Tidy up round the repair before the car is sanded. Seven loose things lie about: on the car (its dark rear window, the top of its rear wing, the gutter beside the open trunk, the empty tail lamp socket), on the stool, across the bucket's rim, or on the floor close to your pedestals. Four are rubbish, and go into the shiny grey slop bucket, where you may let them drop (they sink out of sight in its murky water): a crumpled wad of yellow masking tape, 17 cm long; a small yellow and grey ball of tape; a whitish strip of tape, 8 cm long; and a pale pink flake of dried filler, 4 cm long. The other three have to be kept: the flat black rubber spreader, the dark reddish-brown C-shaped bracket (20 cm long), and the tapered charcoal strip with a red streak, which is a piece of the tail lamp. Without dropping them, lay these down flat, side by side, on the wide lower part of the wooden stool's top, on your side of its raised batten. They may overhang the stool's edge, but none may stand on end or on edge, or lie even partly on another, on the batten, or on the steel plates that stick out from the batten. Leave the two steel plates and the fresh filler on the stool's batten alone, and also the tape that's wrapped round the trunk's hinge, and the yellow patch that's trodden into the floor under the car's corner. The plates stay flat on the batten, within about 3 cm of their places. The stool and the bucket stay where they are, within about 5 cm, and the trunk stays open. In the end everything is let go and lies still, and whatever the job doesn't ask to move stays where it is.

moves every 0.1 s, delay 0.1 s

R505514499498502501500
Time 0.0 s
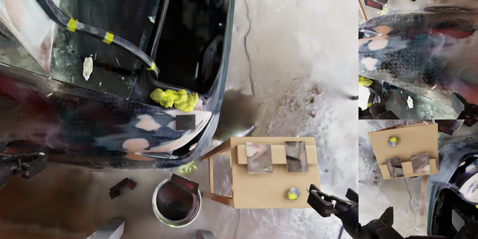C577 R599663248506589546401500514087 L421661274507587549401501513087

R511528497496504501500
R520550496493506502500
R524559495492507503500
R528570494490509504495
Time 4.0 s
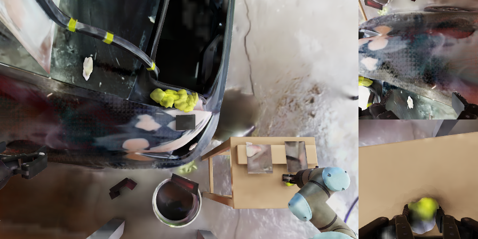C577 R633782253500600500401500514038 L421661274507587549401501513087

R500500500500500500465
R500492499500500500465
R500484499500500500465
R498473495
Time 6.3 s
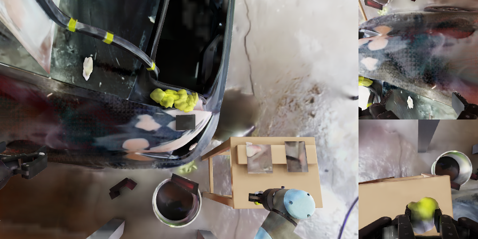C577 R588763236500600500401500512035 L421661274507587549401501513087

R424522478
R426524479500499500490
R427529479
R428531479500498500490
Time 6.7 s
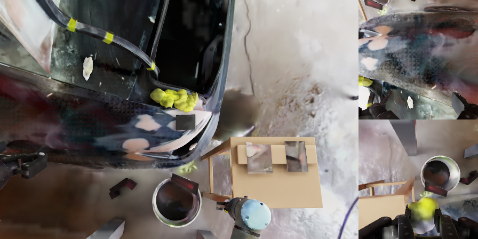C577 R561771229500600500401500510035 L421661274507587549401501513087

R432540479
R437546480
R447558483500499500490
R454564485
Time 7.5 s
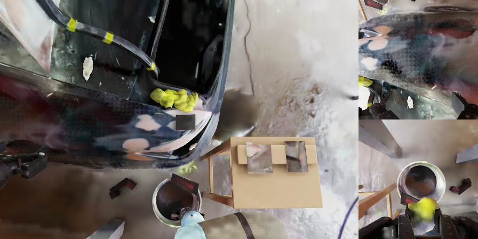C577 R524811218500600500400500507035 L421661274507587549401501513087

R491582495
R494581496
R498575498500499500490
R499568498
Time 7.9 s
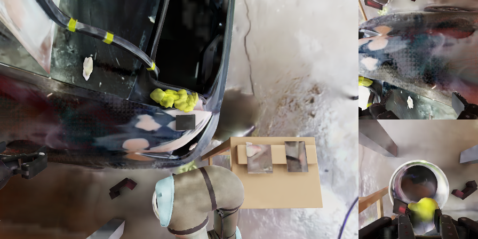C577 R521840217500600500400500506034 L421661274507587549401501513087

R500552499
R500540499
R500521500500499500525
R500511500500499500525
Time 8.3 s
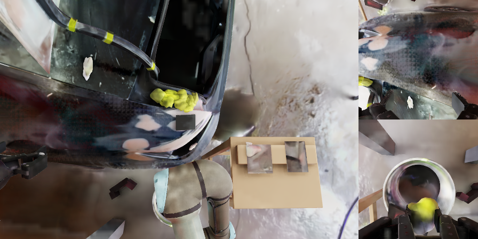C577 R521859217500600500400500505034 L421661274507587549401501513087

R500502500500499500525
R500502500500500500517
R500501500500500500506
hold
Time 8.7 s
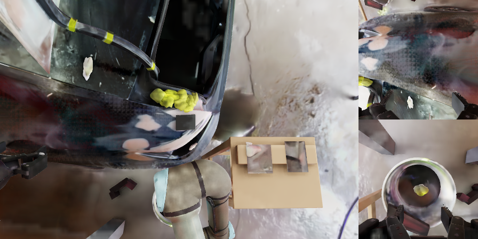C577 R521859217500600500400500504059 L421661274507587549401501513087

hold
hold
hold
hold
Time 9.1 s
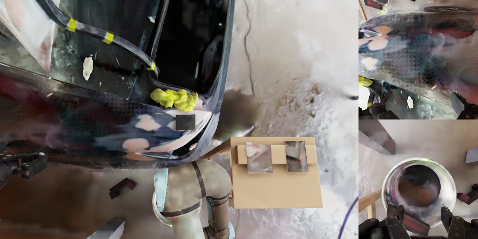C577 R521859217500600500400500504060 L421661274507587549401501513087

hold
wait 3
R499486503501500500500
R498471507502500500500
R496449513504499500500
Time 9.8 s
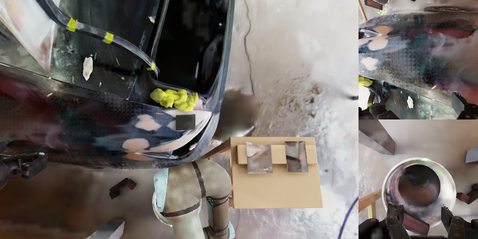C577 R520857217500600501400500504060 L421661274507587549401501513087

R495439517505499501500
R494428521506499501505
R494425523506499501505
R495423527506499501506
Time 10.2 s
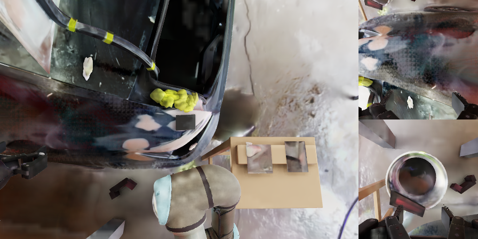C577 R519835224499600507400499504063 L421661274507587549401501513087

R495424528507499501500
R496425531507499501500
R497425533507498500500
R498427537507498500505
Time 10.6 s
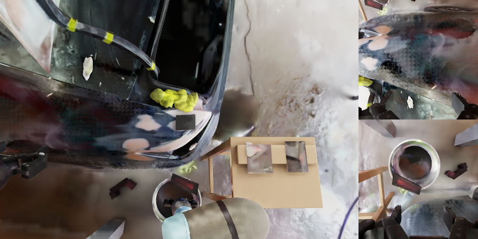C577 R517808234498599515400497502066 L421661274507587549401501513087

R499428539507499501505
R499430542507499501507
R499431544507499501500
R500432545507498501500
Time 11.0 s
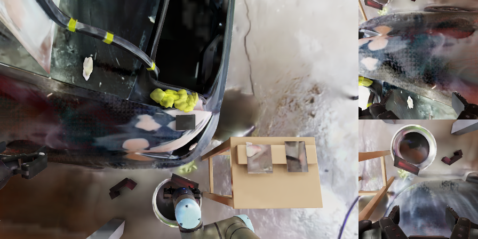C577 R517783248497597524400497500072 L421661274507587549401501513087

R501432545507499501500
R502431545506499501500
R502431545506499500500
R503431544507499501506
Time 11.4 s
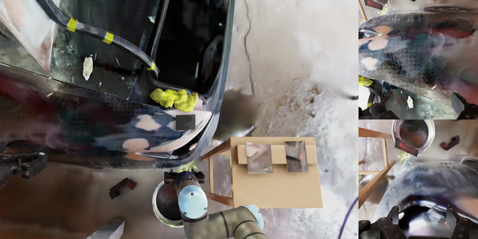C577 R518755267496595532400496499074 L421661274507587549401501513087

R504431544508498501506
R505432544507499501508
R506432545506499500500
R505444547506499501505
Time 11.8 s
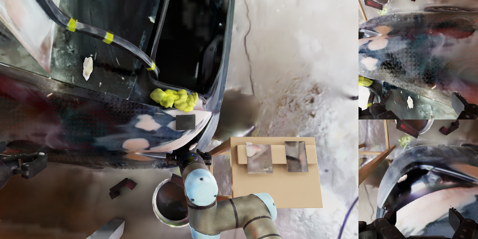C577 R520734280495592539400495497081 L421661274507587549401501513087

R504456550507498501500
R501488540505499501500
R499509529
R499517512
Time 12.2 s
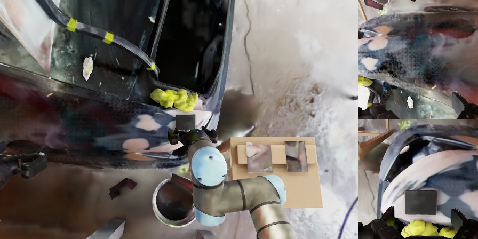C577 R521721296493589546400495496085 L421661274507587549401501513087

R500507505
hold
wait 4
R499509505499500500500
R499518510
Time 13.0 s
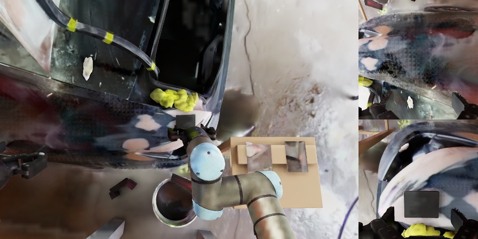C577 R521725299493589546400495496085 L421661274507587549401501513087

R498525514497500500500
R498524514
R498521512
R499518509
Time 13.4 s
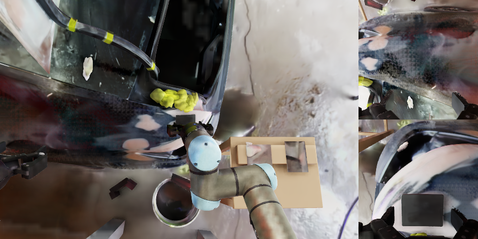C577 R520732303493590543400495496085 L421661274507587549401501513087

R499510505
R499504503
hold
hold
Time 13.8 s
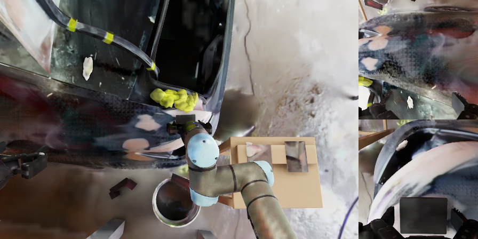C577 R520736305493590543400495496085 L421661274507587549401501513087

hold
hold
R500501500
R500501500
R500502501
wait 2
R500501501
hold
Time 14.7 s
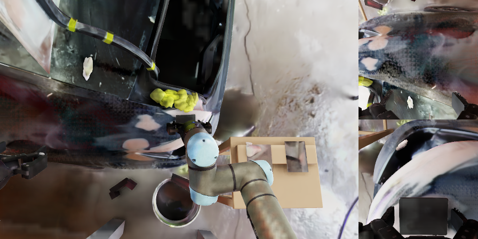C577 R520737305493590543400495496085 L421661274507587549401501513087

hold
R500501501
hold
R500502501
hold
R500502501
hold
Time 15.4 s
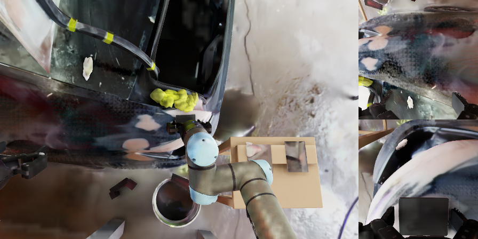C577 R520737305493590543400495496085 L421661274507587549401501513087

R500502501
R500500500
hold
R500500499
hold
R501497498
R501495497
R501495498500500500460
R500498499500500500460
R500500500500500500460
R500500499500500500460
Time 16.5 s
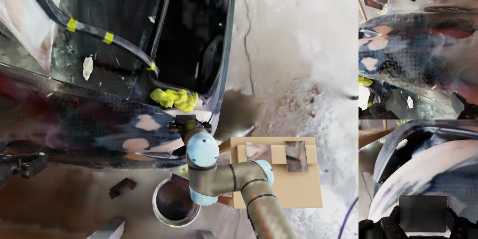C577 R520736305493590544400495496068 L421661274507587549401501513087

R501493496500500500460
R501486493500500500460
R502476488
R503472486
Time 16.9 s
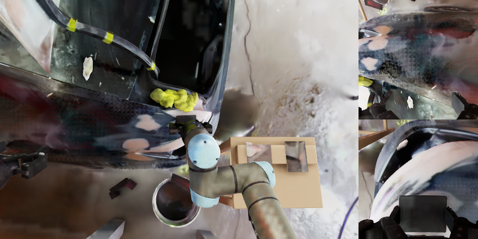C577 R520732304493590544400495496068 L421661274507587549401501513087

R503472485
R503475487
R501486492
R501494496
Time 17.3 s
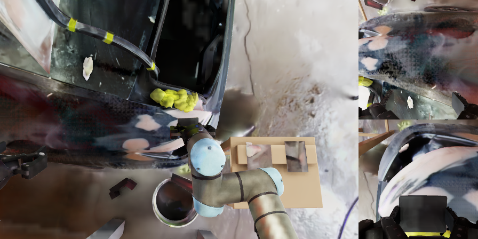C577 R521723299493590544400494496068 L421661274507587549401501513087

hold
hold
R506490493
R513480485499500500490
R535485475496500499490
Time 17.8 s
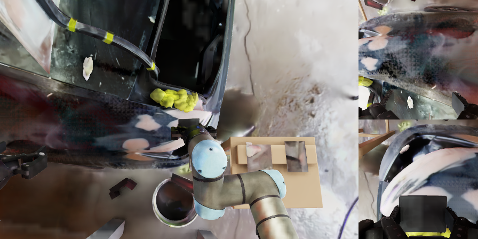C577 R522720297493590544400494496068 L421661274507587549401501513087

R553499471494500499490
R569516470493500499490
R571522471493501499490
R572528473493501499490
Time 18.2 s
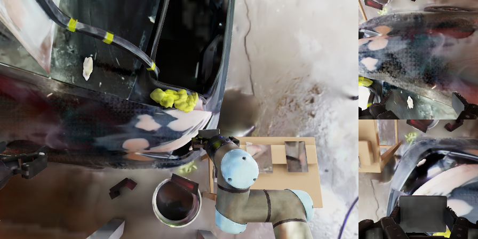C577 R541720287494593537400495496068 L421661274507587549401501513087

R572528473493501499490
R571528473493500499490
R571527472493500499490
R571528473493500499490
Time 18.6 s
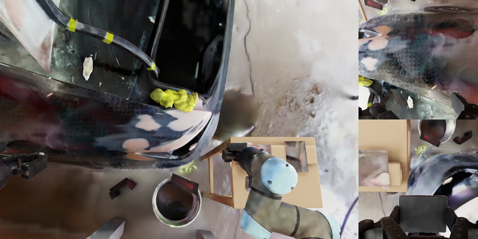C577 R570731276496596528400496498068 L421661274507587549401501513087

R572528473493501499490
R571528473494501499490
R572528472494500499490
R572529472494500499490
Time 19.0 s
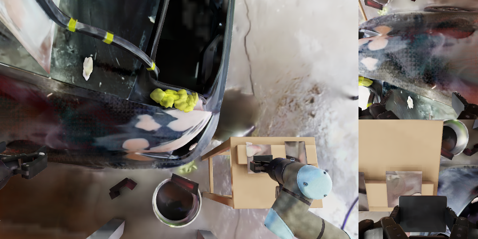C577 R595741266497598521400497499068 L421661274507587549401501513087

R572528473493500499490
R571529473493501499490
R572528474493500499490
R572528474493501499490
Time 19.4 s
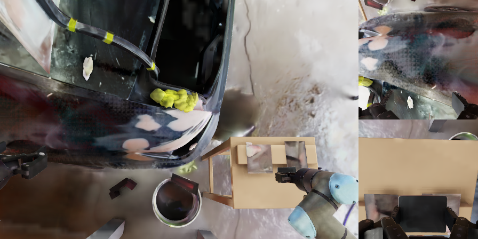C577 R621751256498599512400498499068 L421661274507587549401501513087

R573527473492500499490
R569528474493501499490
R567530475493500499490
R551534481495501499490
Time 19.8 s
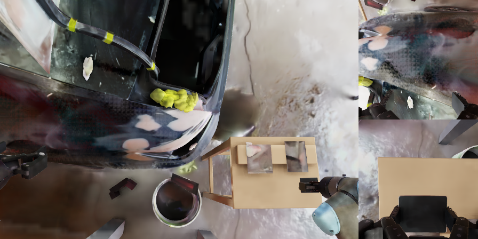C577 R643760247499600504400499500068 L421661274507587549401501513087

R539536486496500500490
R518539493
R509539497
R500532499
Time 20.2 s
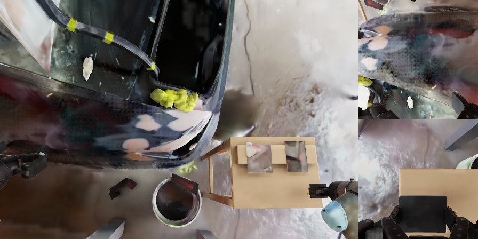C577 R656773242500600500400500500068 L421661274507587549401501513087

R499525499
R499517499
R499516499
R500509499
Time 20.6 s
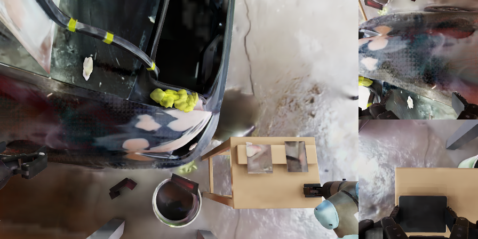C577 R656782242500600500400500500068 L421661274507587549401501513087

R499505499
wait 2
R500503500
R500505500
R500505500500500500516
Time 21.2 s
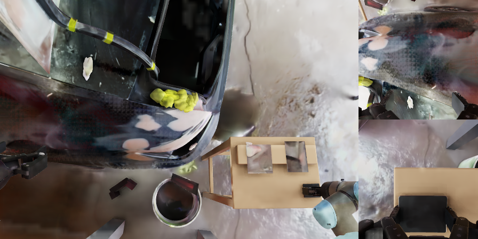C577 R656784242499600500400499500068 L421661274507587549401501513087

R500502500500500500516
R499501500500500500516
R499501500500500500510
hold
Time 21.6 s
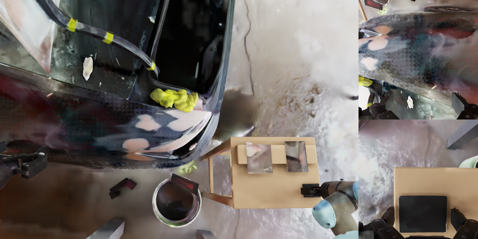C577 R656784242500600500400500500084 L421661274507587549401501513087

hold
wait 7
R500491500
R500482500
R500476500
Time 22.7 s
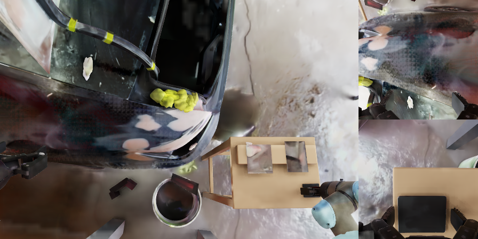C577 R656782242499600500400499500084 L421661274507587549401501513087

R501477500
R501486500
R501493501
hold
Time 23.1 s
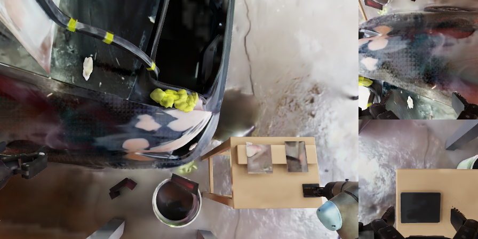C577 R655777242500600500400500500084 L421661274507587549401501513087

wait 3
R495487502501501500500
R488474503502502499500
R465469509506504498493
R445475512509506497493
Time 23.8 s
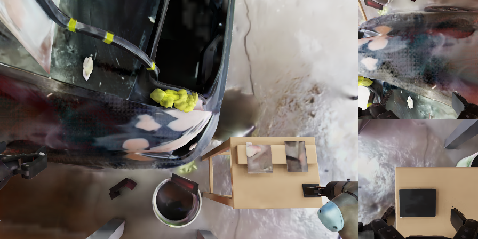C577 R653771243500600502400500502084 L421661274507587549401501513087

R427483515512508497487
R424485515513509496493
R421487513513509496488
R421487511513509496494
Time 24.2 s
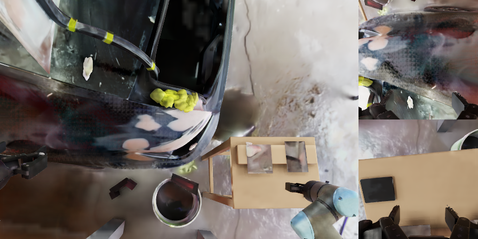C577 R628765249506599516401504512070 L421661274507587549401501513087

R421486507513509497489
R421486505512508497494
R420487504512508496489
R420490504512508496494
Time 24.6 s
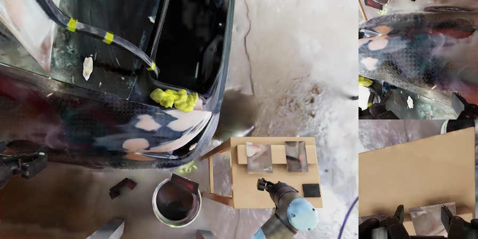C577 R600760252513595530403506523059 L421661274507587549401501513087

R421499508513509496487
R422506512513509497493
R426520520514510496487
R429527524514510496493
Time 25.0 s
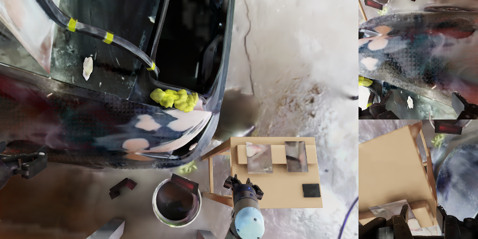C577 R572760256521588543406506535046 L421661274507587549401501513087

R436538531513509496488
R440541534511508497495
R450540538509506497491
R455536539508506498500
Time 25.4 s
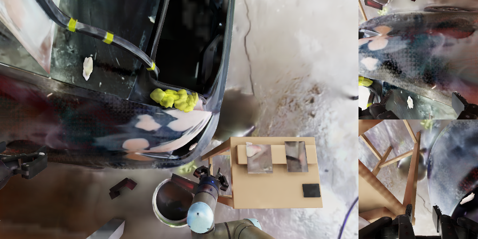C577 R546774270532578554412504547034 L421661274507587549401501513087

R470526535505503499500
R479520531503502500500
R492509517
R496505507
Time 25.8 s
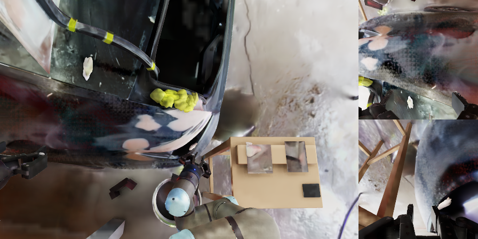C577 R538782280534575556413502550030 L421661274507587549401501513087

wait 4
R500500501
hold
R499500502
R499500503
R498500504
R499500503
